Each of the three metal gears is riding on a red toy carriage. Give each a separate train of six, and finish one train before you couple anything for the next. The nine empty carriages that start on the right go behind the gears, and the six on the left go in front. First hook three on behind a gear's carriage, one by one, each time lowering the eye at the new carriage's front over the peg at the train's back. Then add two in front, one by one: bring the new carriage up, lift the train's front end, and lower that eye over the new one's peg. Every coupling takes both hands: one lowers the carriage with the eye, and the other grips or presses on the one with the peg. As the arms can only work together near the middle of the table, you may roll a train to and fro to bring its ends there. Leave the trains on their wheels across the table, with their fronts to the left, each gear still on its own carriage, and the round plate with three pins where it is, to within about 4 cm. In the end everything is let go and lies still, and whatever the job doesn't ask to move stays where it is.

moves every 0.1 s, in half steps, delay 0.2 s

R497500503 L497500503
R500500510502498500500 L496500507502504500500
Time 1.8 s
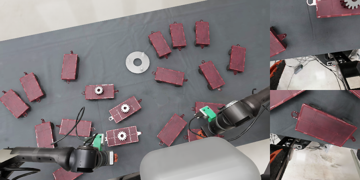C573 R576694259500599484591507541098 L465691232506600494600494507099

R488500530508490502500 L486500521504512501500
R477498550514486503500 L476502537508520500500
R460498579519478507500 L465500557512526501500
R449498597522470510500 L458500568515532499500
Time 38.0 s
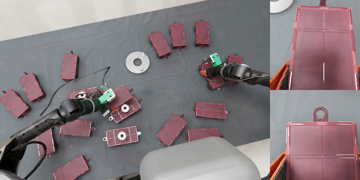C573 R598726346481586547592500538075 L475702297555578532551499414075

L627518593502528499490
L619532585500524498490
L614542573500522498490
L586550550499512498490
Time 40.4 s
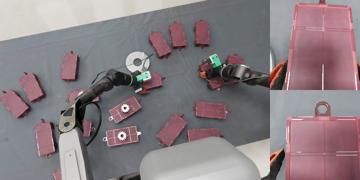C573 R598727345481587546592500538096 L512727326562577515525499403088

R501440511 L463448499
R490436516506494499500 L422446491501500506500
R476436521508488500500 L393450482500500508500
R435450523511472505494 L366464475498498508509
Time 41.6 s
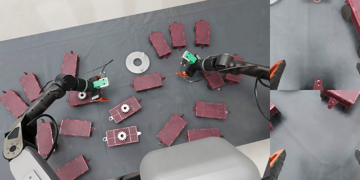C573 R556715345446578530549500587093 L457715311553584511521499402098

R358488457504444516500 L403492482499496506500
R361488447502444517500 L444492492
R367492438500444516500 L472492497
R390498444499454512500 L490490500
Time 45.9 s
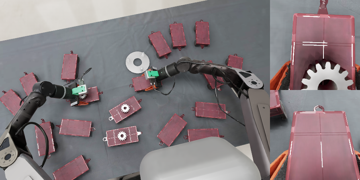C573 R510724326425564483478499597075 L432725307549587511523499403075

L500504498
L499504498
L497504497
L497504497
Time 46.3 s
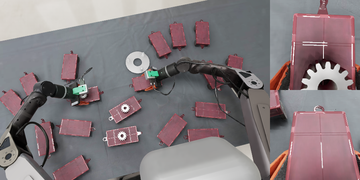C573 R509724326425564483478499598075 L433725307549586511523499403075

L497504497
L497504497
L497504497
R502492499 L497498497
R500482498 L499492498
R483464496 L504484499
R466446498 L512474501500498500490
R425436494 L520478503
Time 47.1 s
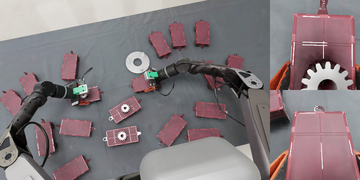C573 R509724324425564482478501597075 L434725307549586511523499403075

R390428494507496504490 L525480506500498500490
R367438481507494506490 L518488509
R362452476505494505490 L511494507
R391474481505496505490 L503498505
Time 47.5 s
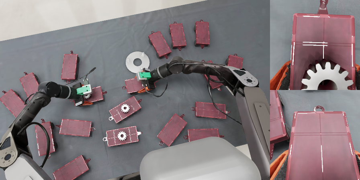C573 R497719321427565482478503598075 L438725307548587511524499403075

R418486488505496505490 L501500504
R453496499505498503490
R476502506
R487500509 L494500499
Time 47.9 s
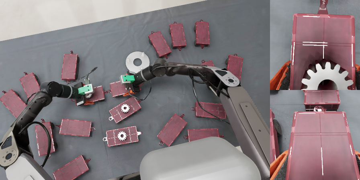C573 R480718316427565480476502597075 L439725308549587512524499403075

R489494510 L494500501
R491488510 L494500499
R493484511 L496500499
R493484511 L496500499
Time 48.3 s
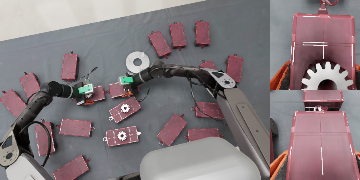C573 R479721316427565480475502597075 L440725308549586512524499403075

R493484511
R493484511 L496500499
R493484511
R494484509
R496486507
R496488507
R497492505
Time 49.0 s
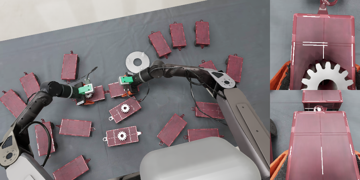C573 R479721316426565481476501597075 L440725308549586512524499403075

R500496502
hold
hold
hold
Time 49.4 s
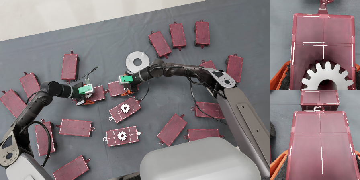C573 R479720317426565482476500597075 L440725308549586512524499403075

R500500502
hold
R501502504
R501502504
R500504502
R500506500
R499508498
R499512498
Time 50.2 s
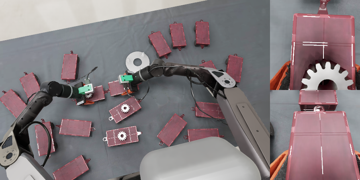C573 R479720318426565482476499597075 L440725308549586512524499403075

R499516496
R499518494
R499512494
R499508496
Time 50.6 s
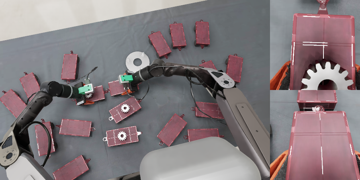C573 R479721319426565482476499597075 L440725308549586512524499403075

R499506498
R499504496
R499504496
R501504496
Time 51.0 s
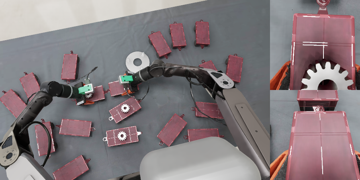C573 R479722318426565482476499597075 L440725308549586512524499403075

R500504498
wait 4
R500506500
R500510500
R498510500498500501490
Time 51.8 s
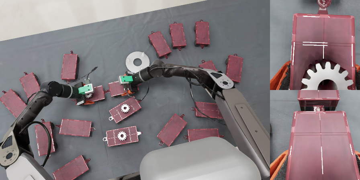C573 R479722318426565482476500597075 L440725308549586512524499403075

R498510500
R500508500
hold
R500500500500500500525
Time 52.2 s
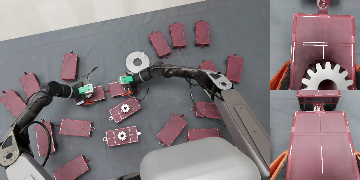C573 R479724318426564481475500597075 L440725308549586512524499403075

R500498500500500500525
R500490500500500500517 L494500499
R502484500 L490500498
R517468506500506498500 L481500495
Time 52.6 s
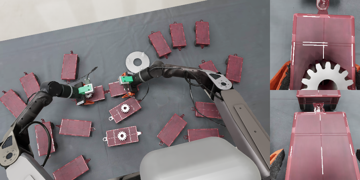C573 R478724318425564481476501597097 L440725308549586512524499403075

R532458512501512496500 L473500493
R571460528505520495500 L455500489
R602468538506530493500 L442500486
R629484544504536491500 L430500483
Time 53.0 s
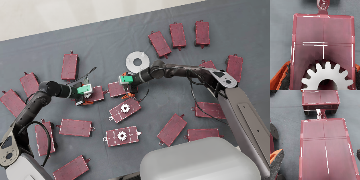C573 R480718316425564484481503598098 L438725308549586511524499403075

R643496548503540488500 L425500479
R647502547503542486500 L431500481
R648504543503542486500 L441500481
R647506538501542488500 L458500486
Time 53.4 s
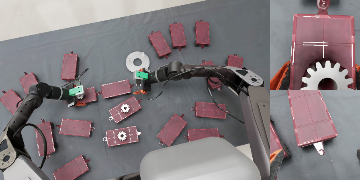C573 R500714322427569503506502600098 L428725306550586512523500403075

R648506536499544487500 L470500488
R650508535497544487500 L483498492500500500524
R648506534497542487500 L491496494500500500524
R648506534497544487500 L499482498500498498517
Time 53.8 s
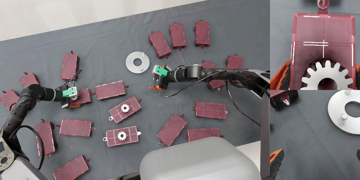C573 R524714329436574522534502594098 L421726304548587512524500403078

R647504532495544486500 L504462509
R645504532495542488500 L517442516
R646502534495544488500 L530426520
R648500534495544488500 L563422528
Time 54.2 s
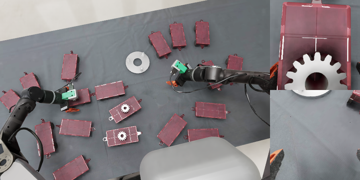C573 R549715334450579535559502581098 L420726301548587511525498403098

R647500532494544490500 L588424534
R642498533494544492500 L616440541503504497500
R642496533494542492500 L636452548505506497500
R621496528496536493500 L645474546505506497500
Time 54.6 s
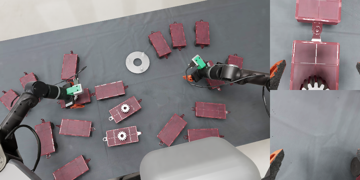C573 R574716340465583543579502561098 L431716305547588511527498404098

R601496523496530493500 L642488543505506495500
R564496516497518495500 L615498535503506497500
R538496512499512498500 L592502527501504496500
R519496505500506500500 L560502517
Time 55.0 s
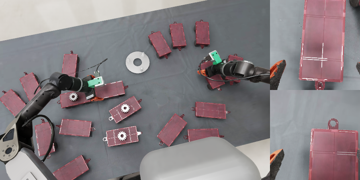C573 R594716344478586545590501543098 L455715313547587512526500403098

R514498501 L533498510
R512498501 L515488508
R510498500 L507484506
R510498500 L505482505
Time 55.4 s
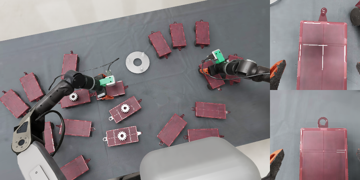C573 R596716345479587546592501540098 L465718315548587511524499403098

R510498500 L505482505
R508498502 L505482505
R504498501 L505486505
L503488505
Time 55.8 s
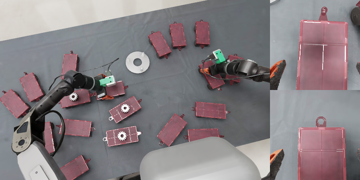C573 R597716345480587546592501540098 L465718315548587511524499403098

L501492502
L502496500
hold
hold
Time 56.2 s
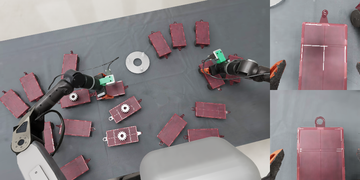C573 R597716345480587546592501539098 L465717316548587512525499403098

hold
R500508500 L502506500
R500514502 L502512499
R501528502 L505526497500504500500
R501538502 L507536496
R496546499 L508544494
R492548498 L507542496
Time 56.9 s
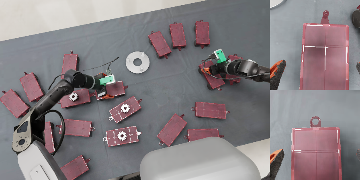C573 R599718347481586547592500538098 L465718316549586512524500403098

R491540496498500500494 L502532499500502502494
R491530494498500500494 L503526497500502502494
R491518494498498500484 L502516499500502500484
R493512496498498500487 L500510498500502500487
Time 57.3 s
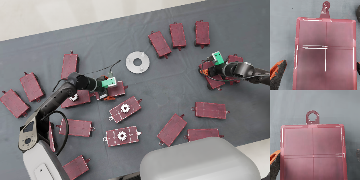C573 R600724347481586547593500537095 L466725316549587511524499403094

R494508499500498500475 L500506498500500500474
R495506497500498500480 L501506496500500500480
R497506497498498500487 L500506498500500500487
R497506497498498500488 L500506498500502500487
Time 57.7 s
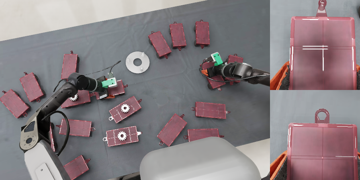C573 R599725347481587546593500537075 L466726316549587511523500403075

R497506497500500500488 L500506498500500500487
R497506497 L501506496
R497506495 L501506496
R497506495 L500506498
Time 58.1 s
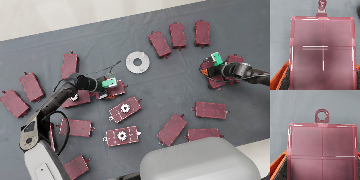C573 R599725347481586547593500538075 L466726316549587511523500403075

R497506495 L499506498
R497504495 L499506498
R497504495 L500504498
R497504497 L500504498
R499504498 L499504498
R499504498 L499504498
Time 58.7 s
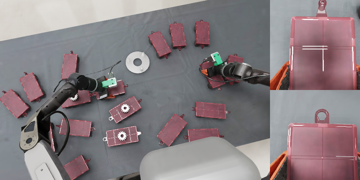C573 R599725347481586547593500538075 L467726316549586511523500403075

R499504498 L499504498
R499504496 L500504498
R497494495 L500504498
R497484497 L499504498
R483466494498492500490
R472448497500486500490
R438434501504474501490
R412426507508464502490
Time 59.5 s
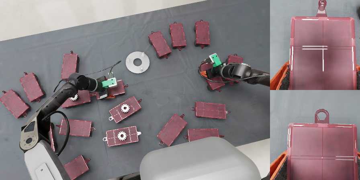C573 R597725345480588544592500540075 L467726316549586511523500403075

R378438503509452504490 L500502498
R362452499509446504490
R353464493507444504490 L500504498
R350468492505442503490 L500504498
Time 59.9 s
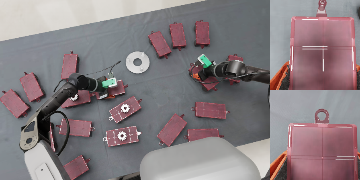C573 R578719339469588535576501565075 L467726316549586512523500403075

R351470494505442503490
R349470494507444504490
R347470493507444504490
R346470491505444503490
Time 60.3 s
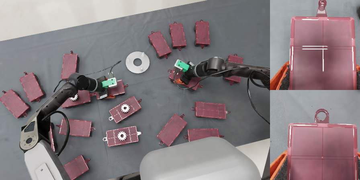C573 R554718334457588521547502588075 L467726316549586512523500403075

R346470491505444503490
R344470488507444506490
R356470489505448503490
R369472490505454503490
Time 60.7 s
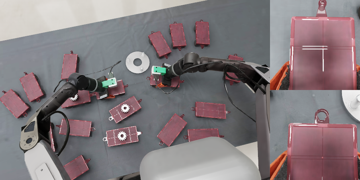C573 R527718328451587502508503600075 L467726316549586512523500403075

R401476500505472503490
R431484506506488501490
R466492512506496501490
R489500518506498501490
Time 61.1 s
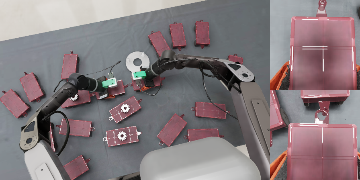C573 R502719323451586486477503597075 L467726316549586512523500403075

R501500521506500499490
R504496524506502499490
R501486521506502501490
R504482526506502501490
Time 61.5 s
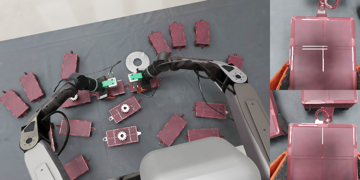C573 R499722322452586485475503597075 L467726316549586512523500403075

R503480528508502502490
R503478528508502502490
R503478528508502502490
R503478528506502501490 L499502498
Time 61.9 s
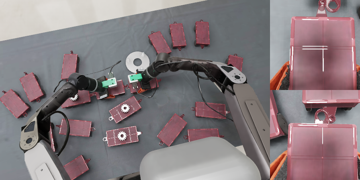C573 R499723321452586484475504597075 L467726316549586512523500403075

R502478525506502501490 L499502498
R502484519 L499502496
R504494509 L501502496
R505500503
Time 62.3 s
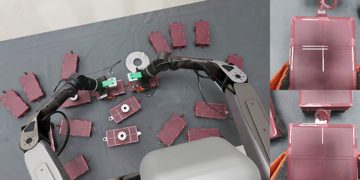C573 R498720323451586487475501597075 L467726316549586512523500403075

hold
hold
hold
hold
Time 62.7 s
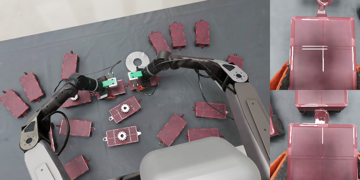C573 R499720324451586487475500597075 L467726316549586512523500403075

hold
R502500500
R504502501
R503504503
R504508501
R502510500
R500512498
R501514496
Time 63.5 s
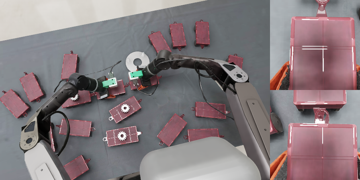C573 R500720325451587488475500597075 L467726316549586512523500403075

R499516496
R497516495
R497512495
R497508495
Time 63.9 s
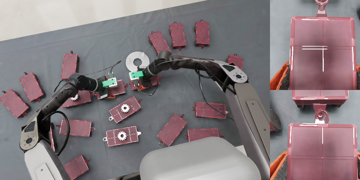C573 R500722325451587488476500597075 L467726316549586512523500403075

R497508495
R499508496
R499508496
R499506496
R499504496
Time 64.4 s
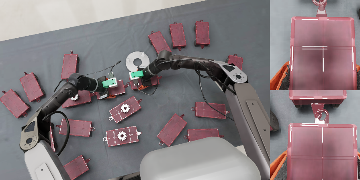C573 R500722326451586488476500597075 L467726316549586512523500403075

R499504496
R499504496
R499504496
R499502496
R501502496
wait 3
R502494500
R502486500
R502484499
R499480506
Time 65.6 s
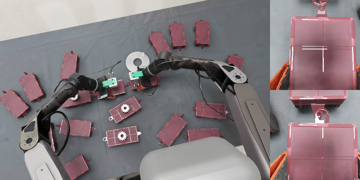C573 R500723325451586488476500597075 L467726316549586512523500403075

R499478506
R497478503
R497480503
R496484507
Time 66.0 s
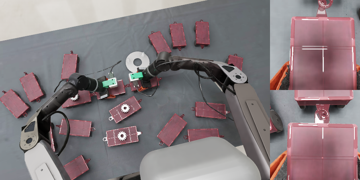C573 R500723323452587487475501597075 L467726316549586512523500403075

R499486512
R499488512
R499488512
R499486514
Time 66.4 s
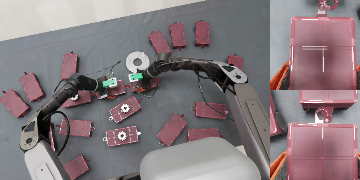C573 R500722322452587486475502597075 L467726316549586512523500403075

R499486514
R499486514
R499486512
R501490511
R501494506
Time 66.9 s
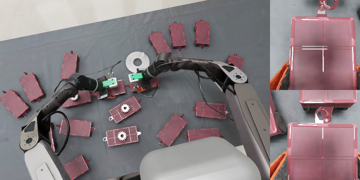C573 R500722322452587486475501597075 L467726316549586512523500403075

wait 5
R500502502
R498502501
R496504501
R496504499
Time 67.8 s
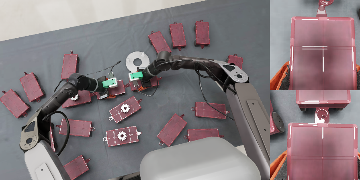C573 R500721324452587487475500597075 L467726316549586512523500403075

R497508497
R497510495
R498516493
R496518493
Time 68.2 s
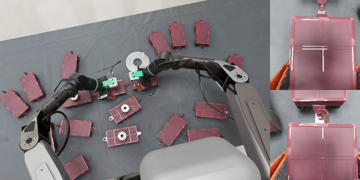C573 R500721325451587488476500597075 L467726316549586512523500403075

R496514493
R494508490
R496506491
R496506493
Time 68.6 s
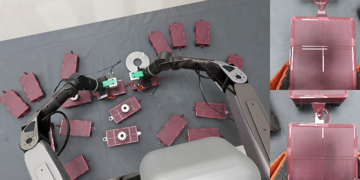C573 R500723325451586488476500597075 L467726316549586512523500403075

R496506493
R496506493
R498506493
R499504496
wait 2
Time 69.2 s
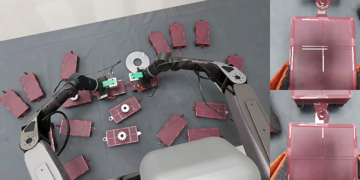C573 R500724324451586487476501597075 L467726316549586512523500403075

hold
R498502501
R500508502
R500508500503500497490
R500506500504500493490
